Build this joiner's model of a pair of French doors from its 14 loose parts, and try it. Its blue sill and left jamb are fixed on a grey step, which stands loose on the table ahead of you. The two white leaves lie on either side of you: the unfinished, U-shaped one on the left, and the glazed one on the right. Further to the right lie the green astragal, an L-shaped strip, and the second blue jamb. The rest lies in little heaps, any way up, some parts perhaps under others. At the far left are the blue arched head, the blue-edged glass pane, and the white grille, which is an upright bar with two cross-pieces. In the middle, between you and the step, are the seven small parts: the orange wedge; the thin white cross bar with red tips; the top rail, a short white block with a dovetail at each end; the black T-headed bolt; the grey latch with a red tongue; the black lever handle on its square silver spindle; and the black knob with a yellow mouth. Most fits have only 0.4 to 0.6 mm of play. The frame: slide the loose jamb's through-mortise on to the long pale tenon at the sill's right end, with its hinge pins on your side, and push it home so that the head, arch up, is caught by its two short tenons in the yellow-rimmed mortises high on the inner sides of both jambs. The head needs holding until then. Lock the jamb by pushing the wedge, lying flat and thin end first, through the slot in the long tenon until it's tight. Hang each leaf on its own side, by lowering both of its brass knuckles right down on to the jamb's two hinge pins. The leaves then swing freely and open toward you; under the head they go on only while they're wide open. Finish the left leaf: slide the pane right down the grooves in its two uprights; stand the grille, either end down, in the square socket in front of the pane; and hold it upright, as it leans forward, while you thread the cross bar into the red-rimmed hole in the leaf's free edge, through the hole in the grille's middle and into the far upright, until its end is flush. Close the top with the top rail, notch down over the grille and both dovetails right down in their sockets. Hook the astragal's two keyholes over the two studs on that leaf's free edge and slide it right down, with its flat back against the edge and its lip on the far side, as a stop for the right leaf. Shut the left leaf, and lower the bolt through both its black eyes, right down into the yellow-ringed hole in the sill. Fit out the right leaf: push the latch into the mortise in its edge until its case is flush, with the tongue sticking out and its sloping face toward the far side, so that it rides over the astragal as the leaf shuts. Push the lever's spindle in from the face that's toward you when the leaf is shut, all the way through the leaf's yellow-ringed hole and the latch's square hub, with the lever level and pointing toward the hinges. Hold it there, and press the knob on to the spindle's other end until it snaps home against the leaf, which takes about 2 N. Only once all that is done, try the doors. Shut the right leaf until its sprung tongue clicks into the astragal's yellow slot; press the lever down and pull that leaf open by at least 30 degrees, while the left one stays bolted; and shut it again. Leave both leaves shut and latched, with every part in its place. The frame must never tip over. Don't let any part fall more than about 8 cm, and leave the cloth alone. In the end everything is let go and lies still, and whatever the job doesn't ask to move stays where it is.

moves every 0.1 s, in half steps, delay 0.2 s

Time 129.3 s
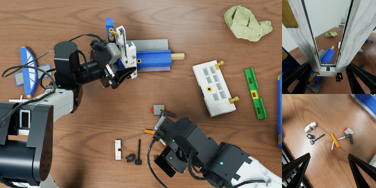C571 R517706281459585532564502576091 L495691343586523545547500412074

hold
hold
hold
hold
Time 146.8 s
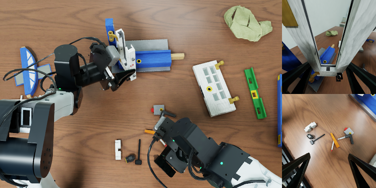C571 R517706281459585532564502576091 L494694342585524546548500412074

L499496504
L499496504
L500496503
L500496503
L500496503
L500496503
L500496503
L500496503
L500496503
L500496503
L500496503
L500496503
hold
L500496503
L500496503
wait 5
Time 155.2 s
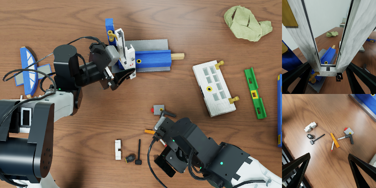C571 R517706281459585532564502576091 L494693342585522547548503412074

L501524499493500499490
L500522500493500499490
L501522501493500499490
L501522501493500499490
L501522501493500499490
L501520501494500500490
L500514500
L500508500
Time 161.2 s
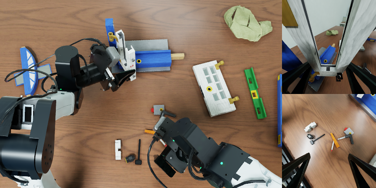C571 R517706281459585532564502576091 L494695343585524547548501412074

L503518497
L503518497
L504518498
L504518498
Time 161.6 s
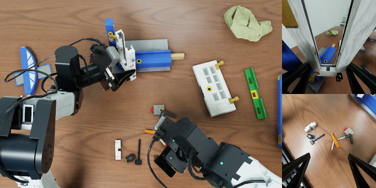C571 R517706281459585532564502576091 L494695343585523547548501412074

L501518499
L500518500
L501516499
L501516499
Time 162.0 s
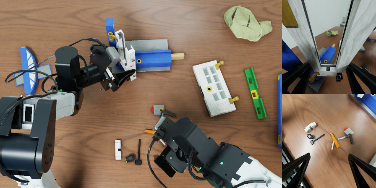C571 R517706281459585532564502576091 L494695343585523547548501413074

L500520497
L500522494496500502490
L500524492494500500490
L500516492494500500490
L498518490492500500490
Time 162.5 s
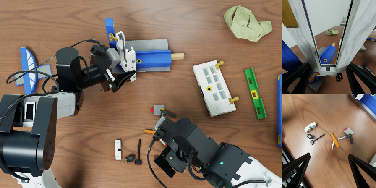C571 R517706281459585532564502576091 L494697343585523547548501413074

L499518489492500500490
L499518489492500500490
L499518489492500500490
L499518489492500500490
L499518489492500500490
L499518489492500500490
L499516489492500500490
L499516489492500500490
L499516489492500500490
L504492498504502498490
L507468507517504499490
L504456514518502498514
L504444520520502499511
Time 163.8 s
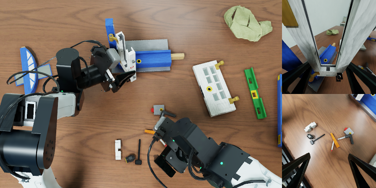C571 R517706281459585532564502576091 L494697343585523548549501413074

L487460505514502499509
L474474493507500501500
L471478484504502501500
L466476480506502500500
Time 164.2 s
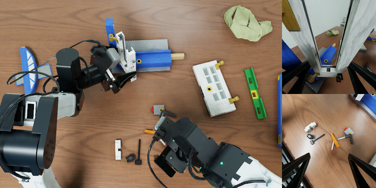C571 R517706281459585532564502576091 L494697343585522548549501413084

L472472480508506500500
L475470480508506500500
L481468483508508500500
L485466487511508499500
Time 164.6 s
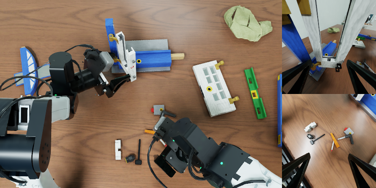C571 R517706281459585532564502576091 L488699340583526549551497414084

L487462488513508498500
L485462489513508498500
L484460488513506498500
L485460489514506499500
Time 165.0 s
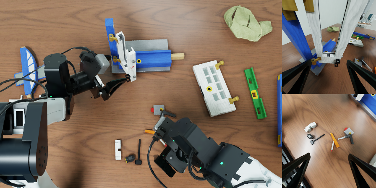C571 R517706281459585532564502576091 L486699338583527548551496414084

L490462491514508499500
L495464493514508499500
L498466496514508499500
L500466497513506498500
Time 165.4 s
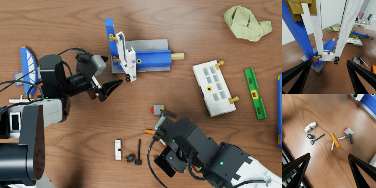C571 R517706281459585532564502576091 L484699337583527548551496414084

L500466497513506498500
L500466497513506498500
L499472499510504498500
L499482499507504498500
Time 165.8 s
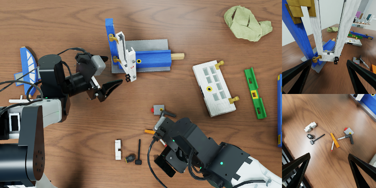C571 R517706281459585532564502576091 L484697337584526548550498413084

L500492500
L499494501
L500496503
L499496504
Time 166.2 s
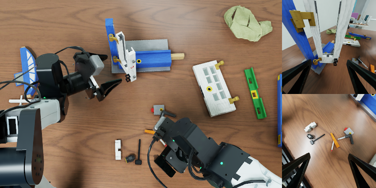C571 R517706281459585532564502576091 L484695336585523547548500412084

L499498504
L499498504
L500498503
L500498503
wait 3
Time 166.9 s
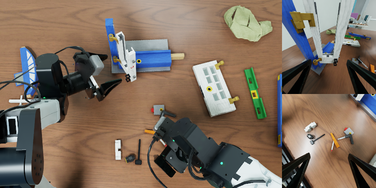C571 R517706281459585532564502576091 L484695336585523547548500412084

hold
L507526498494496503460
L515552492489494503460
L514570488485488505460
L510592480478484507460
L512592481475482507467
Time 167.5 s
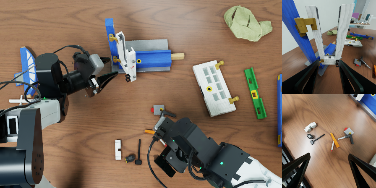C571 R517706281459585532564502576091 L484694337584522549550505413040

L512586489476480508489
L519564509483482506500
L523544526489484506500
L522534523490488505500
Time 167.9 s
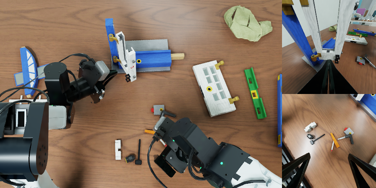C571 R517706281459585532564502576091 L485703337580526554555503417000

L521526522493490502500
L519522517493492502500
L519524512492494500500
L520522510492496500500
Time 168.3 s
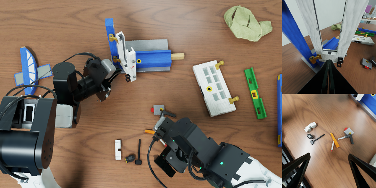C571 R517706281459585532564502576091 L488705340577528558559504419000

L520524510492496500500
L524534500486490501500
L525546490483482501500
L525546496483468501500
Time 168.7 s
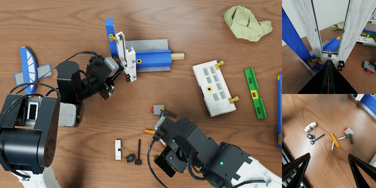C571 R517706281459585532564502576091 L490705341576528558560504420000

L521552500480456501500
L515548513480446501500
L508542524483440501500
L502534531487440499500
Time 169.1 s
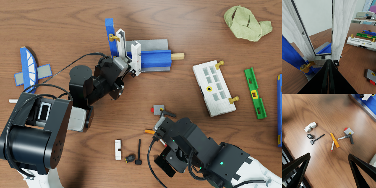C571 R517706281459585532564502576091 L496705342570527567568503427000

L495528533489444498500
L493520534491450498500
L494514530496462499500
L493518526494458500500
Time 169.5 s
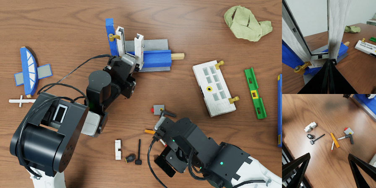C571 R517706281459585532564502576091 L499706346552528580584501445000

L491526522492452500500
L492526515492460500500
L485524516493460499500
L480524517493458499500
